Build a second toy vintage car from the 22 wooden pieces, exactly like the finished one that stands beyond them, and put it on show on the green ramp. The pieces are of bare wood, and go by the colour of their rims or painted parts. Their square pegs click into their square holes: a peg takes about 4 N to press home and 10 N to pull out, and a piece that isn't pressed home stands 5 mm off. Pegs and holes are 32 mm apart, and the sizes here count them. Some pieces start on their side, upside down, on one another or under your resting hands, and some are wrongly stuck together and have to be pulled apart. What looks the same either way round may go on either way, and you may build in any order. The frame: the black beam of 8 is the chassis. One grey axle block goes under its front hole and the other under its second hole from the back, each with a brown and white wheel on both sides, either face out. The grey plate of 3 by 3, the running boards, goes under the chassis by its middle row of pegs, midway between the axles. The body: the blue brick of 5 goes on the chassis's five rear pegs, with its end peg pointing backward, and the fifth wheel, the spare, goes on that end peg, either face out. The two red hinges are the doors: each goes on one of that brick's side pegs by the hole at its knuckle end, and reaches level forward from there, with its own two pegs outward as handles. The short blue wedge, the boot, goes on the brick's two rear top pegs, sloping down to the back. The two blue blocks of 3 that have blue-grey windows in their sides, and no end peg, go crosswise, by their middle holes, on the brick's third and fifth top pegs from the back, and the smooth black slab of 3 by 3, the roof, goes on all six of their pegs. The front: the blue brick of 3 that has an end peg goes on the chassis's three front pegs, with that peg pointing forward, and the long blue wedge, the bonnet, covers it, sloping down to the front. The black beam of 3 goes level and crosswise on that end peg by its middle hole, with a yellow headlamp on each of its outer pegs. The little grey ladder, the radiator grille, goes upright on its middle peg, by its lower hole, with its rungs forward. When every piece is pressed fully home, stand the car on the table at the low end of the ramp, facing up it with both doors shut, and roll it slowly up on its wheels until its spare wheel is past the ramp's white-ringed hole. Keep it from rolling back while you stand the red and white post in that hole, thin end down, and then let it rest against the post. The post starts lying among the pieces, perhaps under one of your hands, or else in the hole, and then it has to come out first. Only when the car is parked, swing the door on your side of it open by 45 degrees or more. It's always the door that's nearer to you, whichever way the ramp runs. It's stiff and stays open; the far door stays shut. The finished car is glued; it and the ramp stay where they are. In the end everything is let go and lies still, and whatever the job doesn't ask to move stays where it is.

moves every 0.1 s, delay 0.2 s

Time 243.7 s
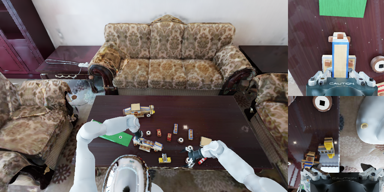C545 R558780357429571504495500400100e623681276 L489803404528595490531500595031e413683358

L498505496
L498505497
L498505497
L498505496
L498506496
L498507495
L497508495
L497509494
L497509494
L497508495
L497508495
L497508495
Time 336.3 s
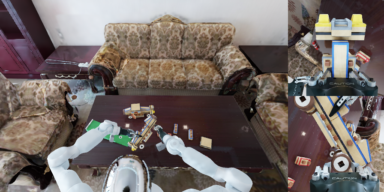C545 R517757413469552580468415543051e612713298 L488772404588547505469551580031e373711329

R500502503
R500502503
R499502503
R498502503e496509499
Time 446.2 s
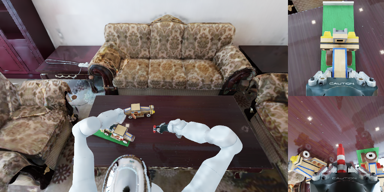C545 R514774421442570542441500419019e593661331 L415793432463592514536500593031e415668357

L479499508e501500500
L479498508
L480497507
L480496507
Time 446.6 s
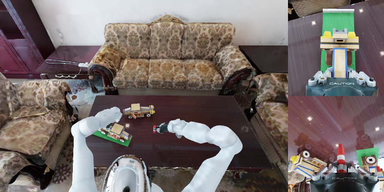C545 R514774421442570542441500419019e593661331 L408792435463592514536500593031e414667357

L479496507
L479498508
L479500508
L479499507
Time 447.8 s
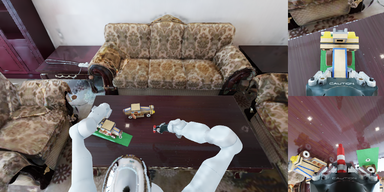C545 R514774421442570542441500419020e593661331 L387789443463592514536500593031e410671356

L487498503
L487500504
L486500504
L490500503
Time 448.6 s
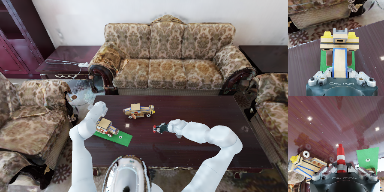C545 R514774421442570542441500419020e593661331 L379787447463592514536500593031e409675356

L492499501
L494500501
L496500500e504500501
L497500499
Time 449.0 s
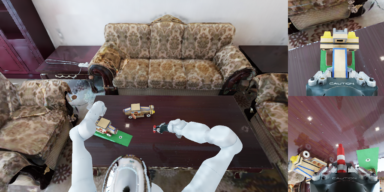C545 R514774421442570542441500419020e593661331 L377787447463592514536500593031e409676356

L498500499
L500500500
hold
hold
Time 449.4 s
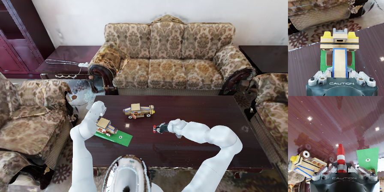C545 R514774421442570542441500419020e593661331 L377787448463592515536500593031e409676357

hold
hold
hold
hold
hold
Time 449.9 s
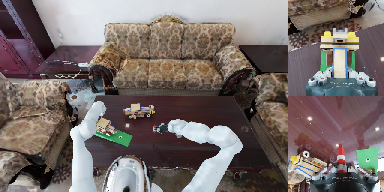C545 R514774421442570542441500419020e593661331 L376787448463592514536500593031e409677357

R487502501
R473505501
R452508501
R440511501
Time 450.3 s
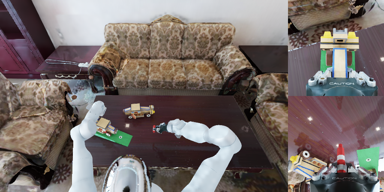C545 R512774422443570542441500420020e591661333 L376787447463592514535500594031e410677357

R433512500
R434512501e468521524
R435512502e466524522
R434512503
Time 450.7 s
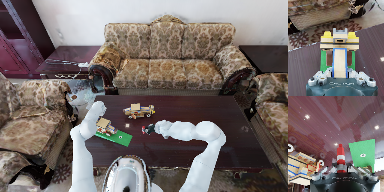C545 R487779422443570542441500419020e578665343 L376787447463592514535500594031e410677357

R434512503
R435511503
R438511504e461532512
R440511505500500499490e463536509
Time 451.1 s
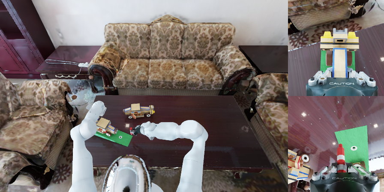C545 R460784423442570541441500419020e562675351 L376787447463592514535500594031e410677357

R453512504
R464510504
R486515505
R496518503e500527497
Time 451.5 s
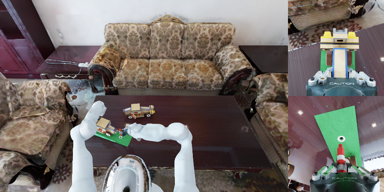C545 R438789423443571541442500419020e547686355 L376787447463592514535500594031e410677357

R501512502e505522497
R501504501
R500498502
R501499502
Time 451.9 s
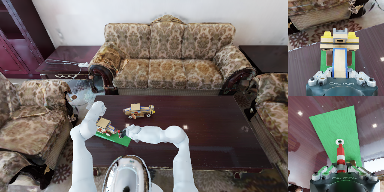C545 R435794424443571541442500419020e545694354 L376787447463592514535500594031e410677357

R501499502
R501499502
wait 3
R500503500
R501506500
R501507499
R500508498e505515497
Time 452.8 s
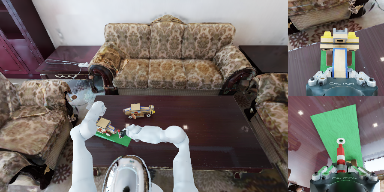C545 R435794425443571542441500419020e545694354 L376787447463592514535500594031e410677357

R499508498e505518496
R499508497
R499507498
R499505499
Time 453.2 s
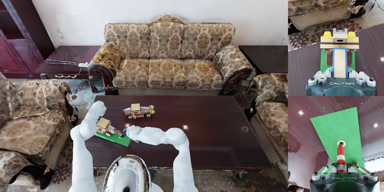C545 R436797424443571542441500419020e546699354 L376787447463592514535500594031e410677357

R500503499e502507498
R500503499e502506498
R500503499
R500503499
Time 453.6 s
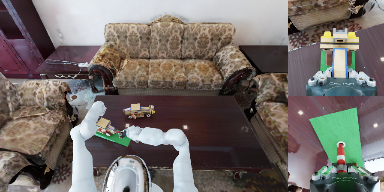C545 R435798424443571542442500419020e546700353 L376787447463592514535500594031e410677357

R501503499
R501503499
R500503499
R500503499
R501504499
R501506499
R501507499
R500507500
R501507499
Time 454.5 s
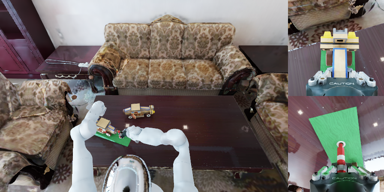C545 R435798425442570542441500419020e546701353 L376787447463592514535500594031e410677357

R502506498
R503507498
R503507499
R503508499
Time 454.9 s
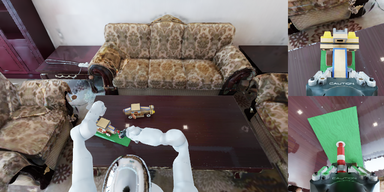C545 R434799425442570542441500419020e545702353 L376787447463592514535500594031e410677357

R503509499
R504508498
R504509498
R504509498
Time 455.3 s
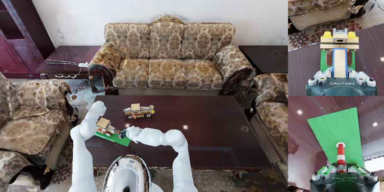C545 R434800425442570542441500419020e545702353 L376787447463592514535500594031e410677357

R504508498
R504507498
R505506498
R505507498
R504507498
R505508498
R505508498
R506508498
R506508498
R506508498
R507508497
R507508497
R506510496
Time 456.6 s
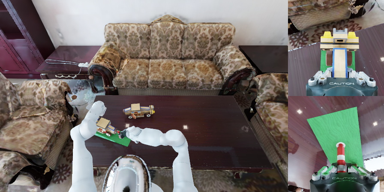C545 R434800425442570542441500419020e545703353 L376787447463592514535500594031e410677357

R506512496
R506512496
R505511496
R505509496
R505509497
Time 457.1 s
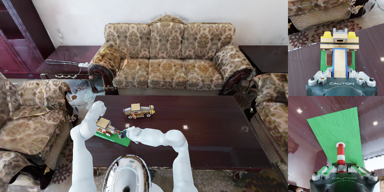C545 R434800425441569542441500419019e545703353 L376787447463592514535500594031e410677357

R505509497
R505508497
R505508498
R505508498
R506507498
R506507498
R506507499
R506507499
R507508499
R507508499
R508508498
R508508498
R508508498
R509510498
R509512497
R509513497
R509512497
R509511496
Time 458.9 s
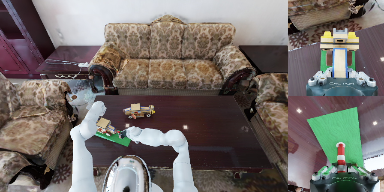C545 R434800425441569542442499419019e545703353 L376787447463592514535500594031e410677357

R509511496
R508512496
R508513495
R508515495
R508514495
R507513495
R507512495
R507511495
R506511495
R506512495
R506512495
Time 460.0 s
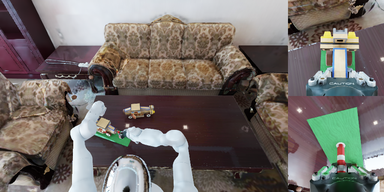C545 R434800425441569542441500419020e546703353 L376787447463592514535500594031e410677357

R505511495
R505510496
R505509496
R505508497
R505507497
R505507497
R505508498
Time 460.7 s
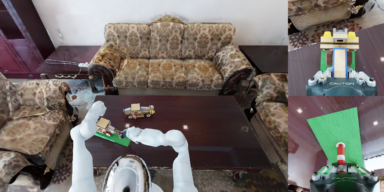C545 R434800425442569542441500419020e545703353 L376787447463592514535500594031e410677357

R505510498
R505510498
R506508499
R506506499
R507505499
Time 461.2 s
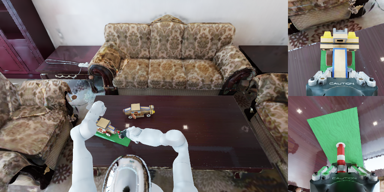C545 R434800425441570542442500419020e545703353 L376787447463592514535500594031e410677357

R507505499
R507507499
R507509500
R508510500
R508509499
R508508499
R509508499
R509509499
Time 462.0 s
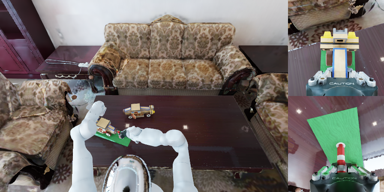C545 R434800425441569541442499419020e545703353 L376787447463592514535500594031e410677357

R509510498
R509512498
R509513498
R510513498
R510511497
R510510496
R509510496
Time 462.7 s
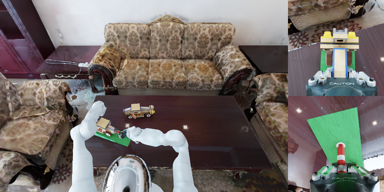C545 R434800425441569542442499419020e546703353 L376787447463592514535500594031e410677357

R509512496
R499512501
R498513503
R501511501
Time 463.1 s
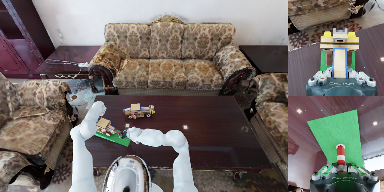C545 R435801425441569542442500419020e546703353 L376787448463592514535500594031e410677357

R505510497
R504515498e498509498
R502513499
R500500500500500500490
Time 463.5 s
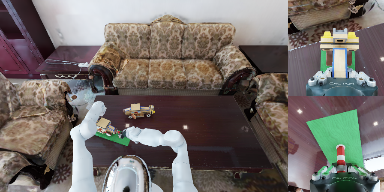C545 R434801426442570542442500419020e544704353 L377787448463592514535500594031e410677357

R500500500
hold
hold
hold
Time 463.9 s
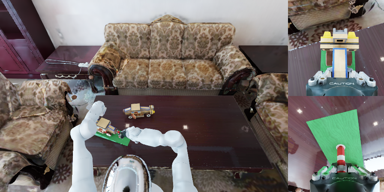C545 R433801426442570542442500419020e544704352 L377787447463592514535500594031e410677357

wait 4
R498502501
R496504503
R497503503
R500500500
R500500500
hold
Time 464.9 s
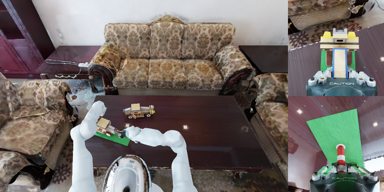C545 R433801426442570542442500419020e543704353 L377787447463592514535500593031e410677357

hold
hold
R500500500500500500515
R500501500500500500515
R500500500500500500512
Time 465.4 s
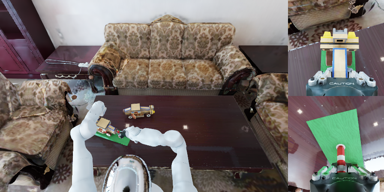C545 R433801426442570542442500419020e543704353 L377787447463592514535500593031e410677357

hold
hold
hold
hold
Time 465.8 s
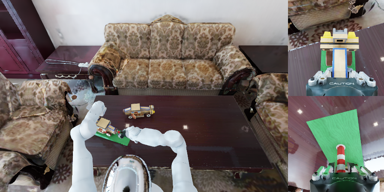C545 R433801426442570542442500419033e544704353 L377787447463592514535500593031e410677357

R505494496
R510488492
R513479490
R512475488
R505483492e519499497
R503485493e516503496 L502500500
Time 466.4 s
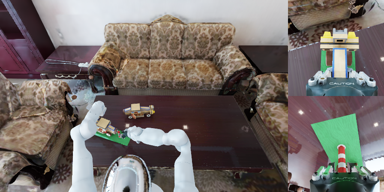C545 R438796424443570542441501419033e550701352 L377787447463592514535500593031e410677357

R505484492 L502500499
R506483493 L502500499
R503484495 L502500499
R501490496 L502500500
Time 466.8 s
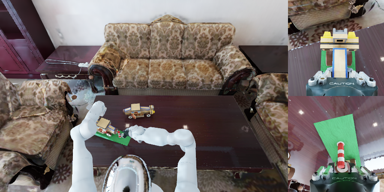C545 R441790421442570542441500419033e557699351 L377787447463592514535500594031e410676357

R502491497 L502500500
R503492497e508503497 L502500500
R502492498e508504497 L502500499
R501494497 L502500499
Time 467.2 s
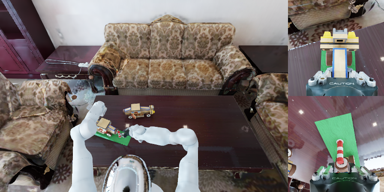C545 R442785420442570542442501419033e560697351 L377787447463592514535500594031e410676357

R502495497 L502500500
R501496499 L503500499
R500497500 L505501499
L504500499
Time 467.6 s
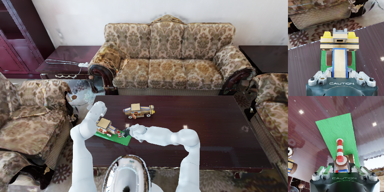C545 R443783419442570542442500419033e562698350 L378788447463592514535500594031e410676357

hold
hold
hold
hold
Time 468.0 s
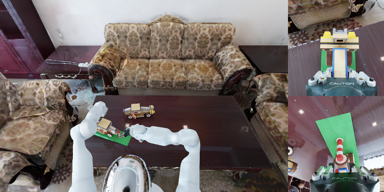C545 R443783419442570542442500419033e562697350 L379788446463592514535500594031e410675357

hold
hold
L500500501500501500515
L500500501500501500515
L500500500500500500511
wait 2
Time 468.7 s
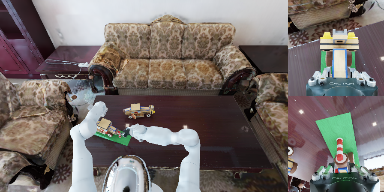C545 R443783419442570542442500419033e562697350 L379788446463592514536500593043e410675357

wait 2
L504490498
L508479497
L511472496
L512472493500499499500
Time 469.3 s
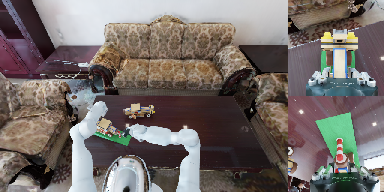C545 R443783419442570542442500419033e562697350 L380785446463592515536500593044e410672356

L512471489504494496500
L511470487508490493500
L510473482512484488500
L511477478516479485500
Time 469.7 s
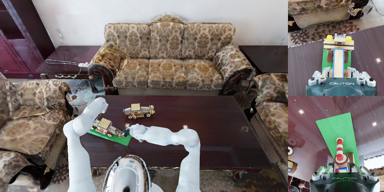C545 R443783419442570542442500419033e562697350 L384771444465592517530493595044e406659352

L510483473517477483479
L514489469516477481479
L515496466514477479485
L517501464513478478500
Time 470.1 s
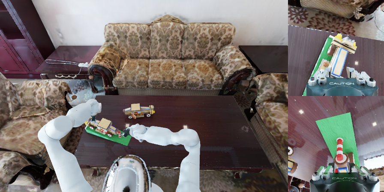C545 R443783419442570542442500419033e562697350 L386760437477592532493466594033e388646337

L516508466512478477500
L516513469512479476500e456526455
L513520475511479475500e465529461
L511526477509479475500
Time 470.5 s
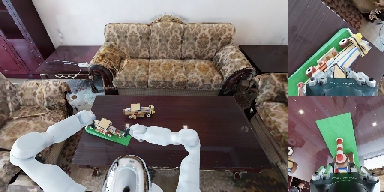C545 R443783419442570542442500419033e562697350 L390760425493588546450457575024e365652317

L507530481507480475500
L508529485507481475500
L505525492506485481500
L505522495504490487500
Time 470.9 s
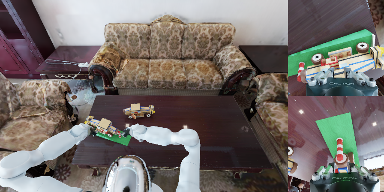C545 R443783419442570542442500419033e562697350 L394771417508581558417473548024e354665303

L505515505503495493500
L503515509501498498500
L500507508
L499501503
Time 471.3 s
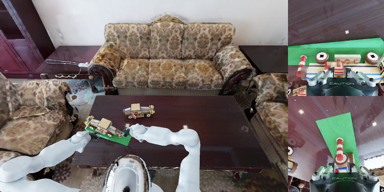C545 R443783419442570542442500419033e562697350 L396780416513576564408486536024e352672301

hold
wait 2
L501505506
L502510510
L503511512
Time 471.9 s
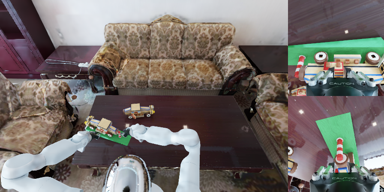C545 R443783419442570542442500419033e562697350 L396781418513576564408486535024e353671305

L502510511499499500500
L502507508
L502505507
L501506506
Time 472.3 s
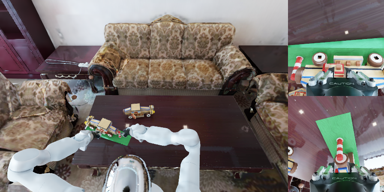C545 R443783419442570542442500419033e562697350 L397785422512576563407486535024e356672311

L501506505
L501503504
L502503504
L502504504
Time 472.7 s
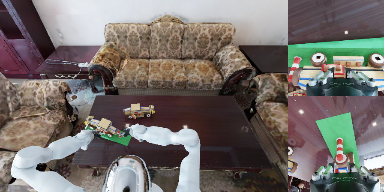C545 R443783419442570542442500419033e562697350 L397788424512576563407486534024e357672314

L502504504
L501502503500500500476
L501500501500500500476
L501500500500500500486
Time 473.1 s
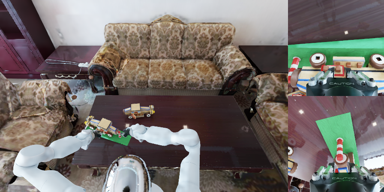C545 R443783419442570542442500419033e562697350 L397789425512576563407486534019e358673316

L501500501500500500488
L501500501500500500488
L500500500500500500488
L500499500
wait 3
L500500498501496500490
L500501497502492500490
